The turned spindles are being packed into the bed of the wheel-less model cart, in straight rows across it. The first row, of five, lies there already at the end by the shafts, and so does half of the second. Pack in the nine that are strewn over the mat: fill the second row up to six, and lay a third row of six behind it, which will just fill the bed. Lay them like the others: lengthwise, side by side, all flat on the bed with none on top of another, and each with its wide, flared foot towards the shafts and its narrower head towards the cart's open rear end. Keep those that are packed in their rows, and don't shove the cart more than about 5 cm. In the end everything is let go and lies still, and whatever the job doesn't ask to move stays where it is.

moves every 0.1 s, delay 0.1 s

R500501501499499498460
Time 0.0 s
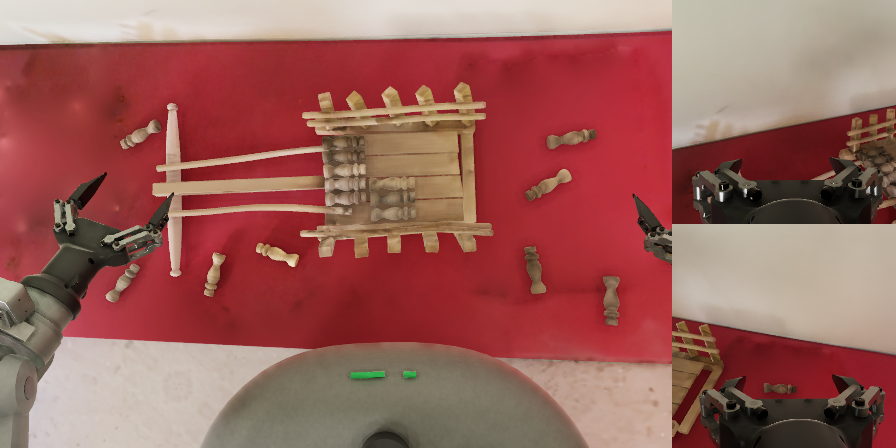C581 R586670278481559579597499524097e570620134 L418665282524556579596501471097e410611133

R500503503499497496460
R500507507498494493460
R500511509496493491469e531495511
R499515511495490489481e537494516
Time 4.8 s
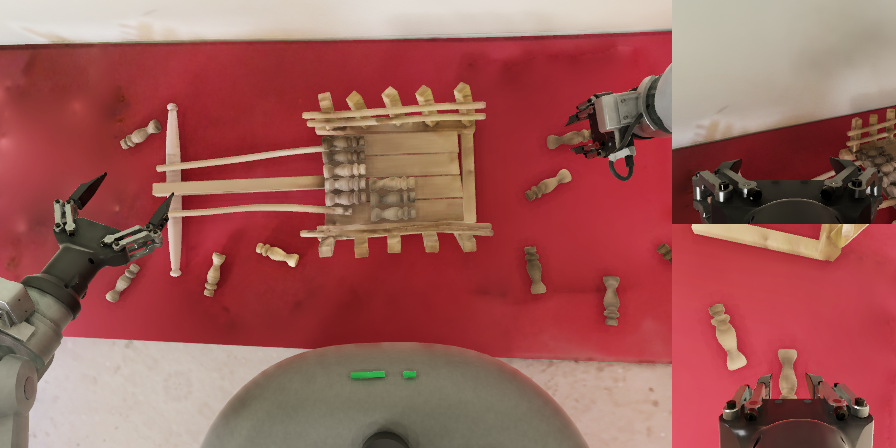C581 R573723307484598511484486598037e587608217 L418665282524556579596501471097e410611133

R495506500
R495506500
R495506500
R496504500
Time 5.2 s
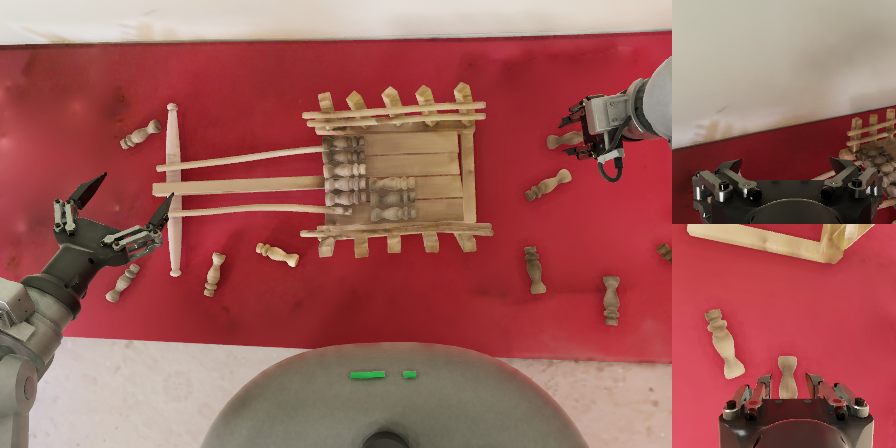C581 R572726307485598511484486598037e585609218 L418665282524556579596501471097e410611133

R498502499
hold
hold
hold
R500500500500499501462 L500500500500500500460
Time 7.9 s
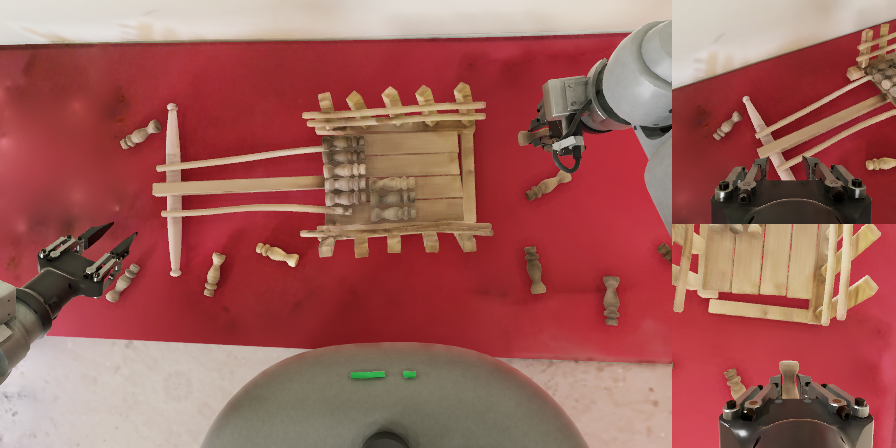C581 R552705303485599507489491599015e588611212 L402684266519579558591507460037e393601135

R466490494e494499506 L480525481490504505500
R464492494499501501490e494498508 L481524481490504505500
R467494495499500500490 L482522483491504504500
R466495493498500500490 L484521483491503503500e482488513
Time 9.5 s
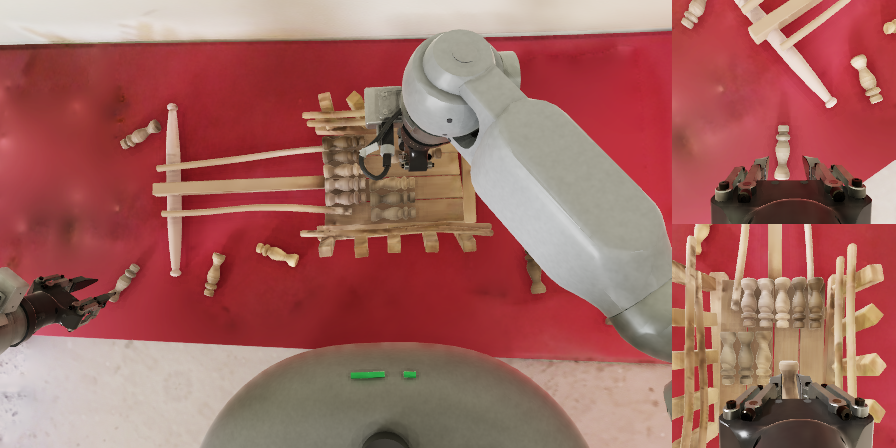C581 R504702296486599501496498600015e567612223 L380711246511597520582503443037e376592152

R487505497 L493510492496502501500
R490505497499501500490 L493508495497502501500
R492504498 L494506496497501501500
R492503498e497496506 L495506496
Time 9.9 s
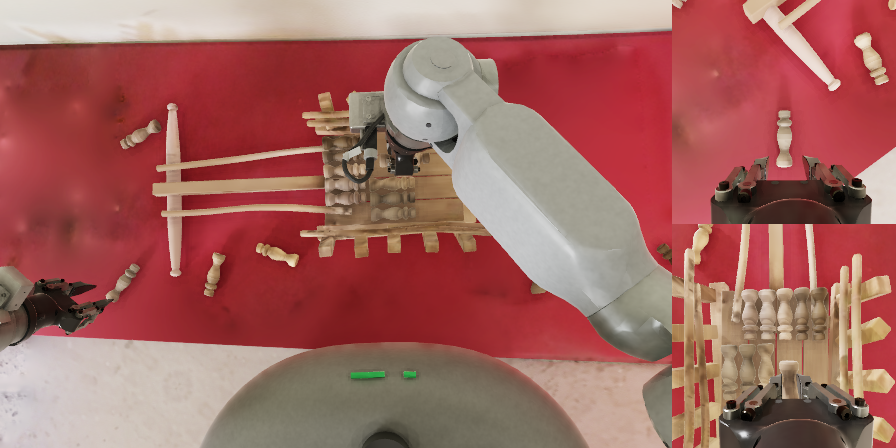C581 R500704295486599501497499600015e564612223 L378715243510598515581501441037e375592156

R492502499e498495506 L495505496498501501500
R496503499 L495506495497502501500
R496503499 L496504496
R495501499 L497502498
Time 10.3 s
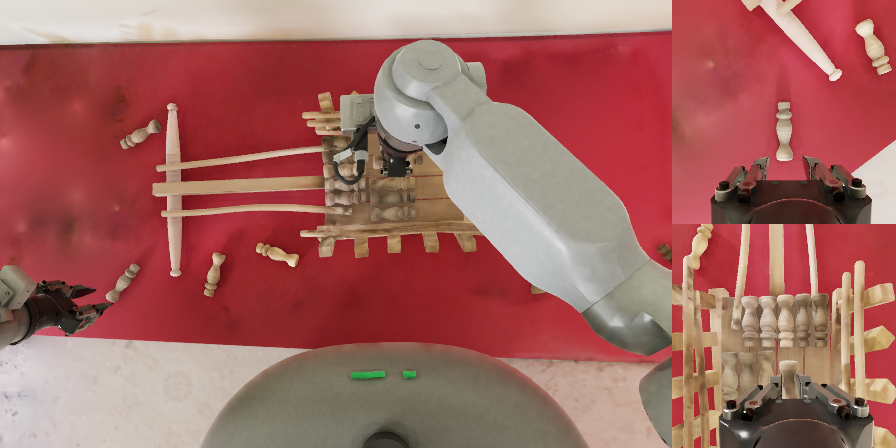C581 R498705294486599501497499600015e563611225 L376717241509599512580500440037e375592157

R497500499 L498501499
hold
hold
hold
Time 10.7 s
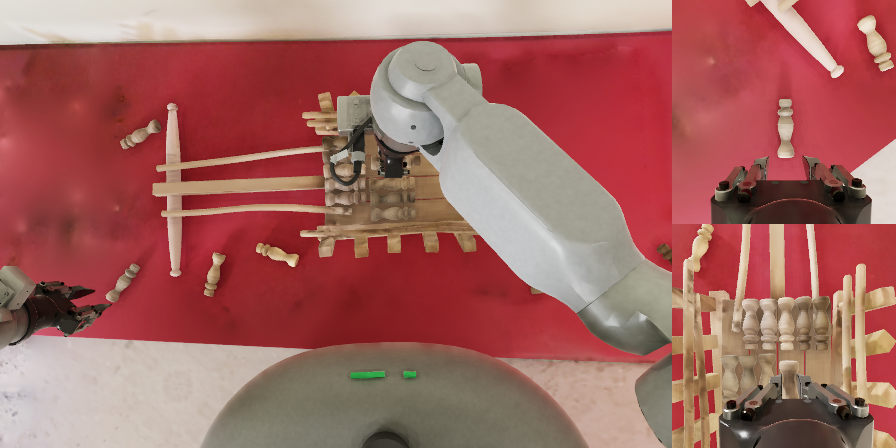C581 R497706294486599501497499600015e562611225 L375718241509599511580500440037e375593158

hold
R498507499 L502507503
R498513499499500500490 L505514506
R498515497 L507516505
R499512499 L505513504
R498509499 L503510504
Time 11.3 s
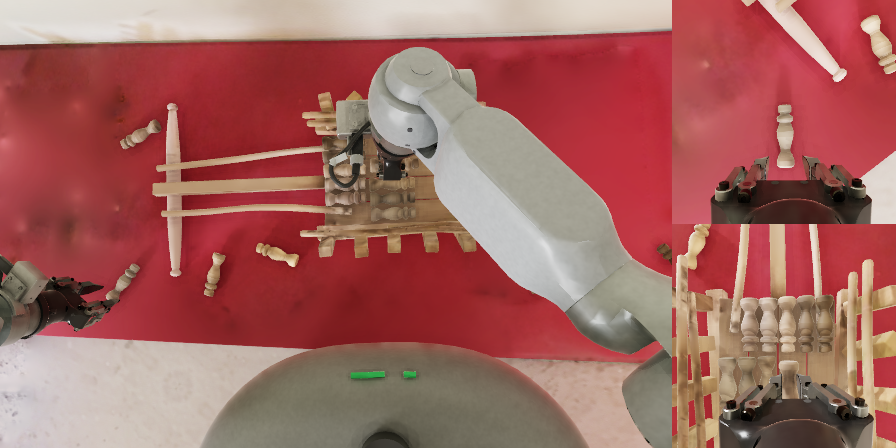C581 R497710294486599500497500600015e560611225 L377722243509599511579500439037e377596160

R499508499 L503508504
R498506499 L503507503
R499506499 L503507503
R498506499 L503508502
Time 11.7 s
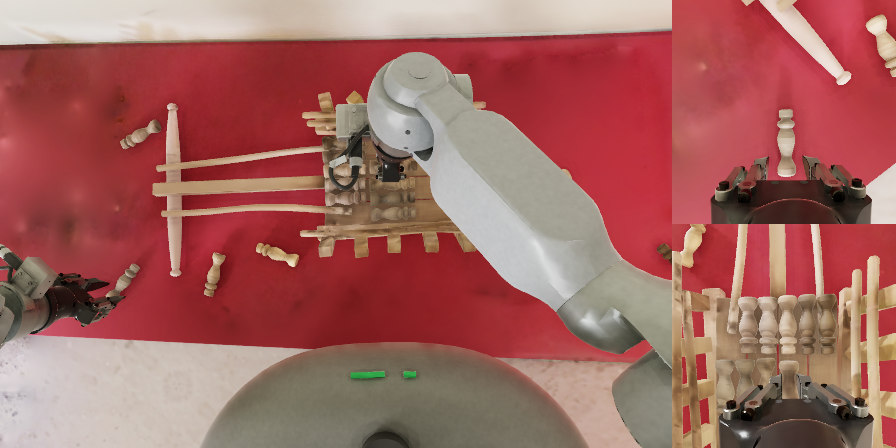C581 R496713294486599500497500600015e558612225 L378725244509599511579500439037e378598162

R499506499 L503507502
R499504499 L502504501
Re502498503 L501502501
Re503498503
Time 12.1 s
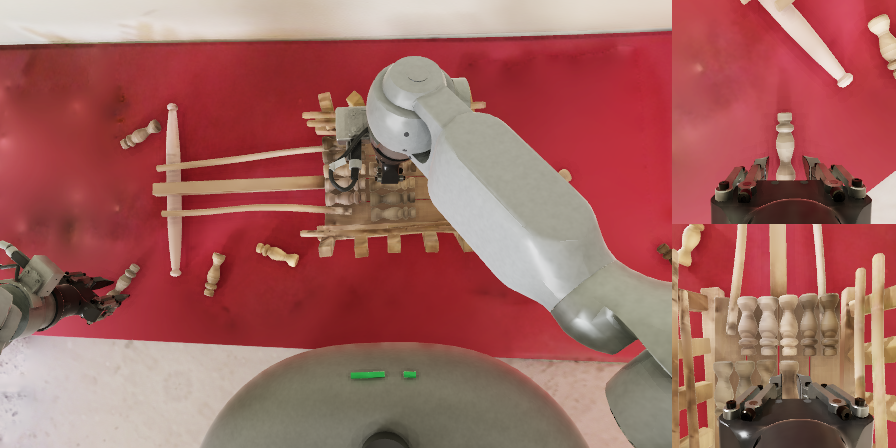C581 R496715294486599500497500600015e557612225 L379727245509599511579500439037e379599163

R504500501
R504500501
R502500501
hold
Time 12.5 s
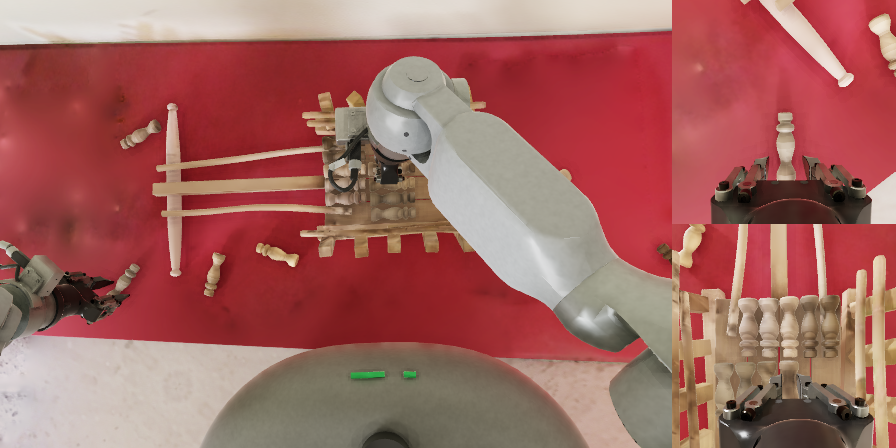C581 R496715294486599500497500600015e558611225 L379727245509599511579500439037e379599163

hold
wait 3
R500500499500501500514 L500500500500500500463
R500500499500501500508 L500500500500500500463
R499500499500500500505 L500500500500500500475
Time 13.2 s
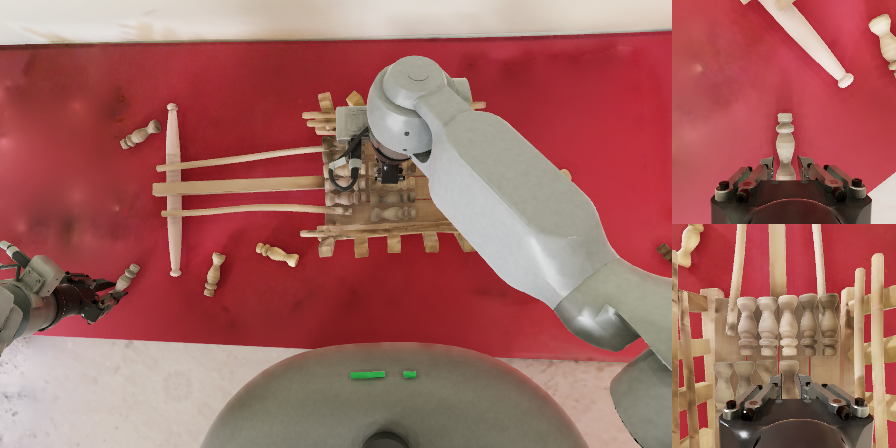C581 R496715294486599500498500600019e558611225 L379727245509599511579500439019e380599163

R500500500 L500500500500500500487
L500500500500500500487
L500500500500500500487
R500493500 L500493500
R500486500 L500486499
R505476502501498499500 L502474501499502500490
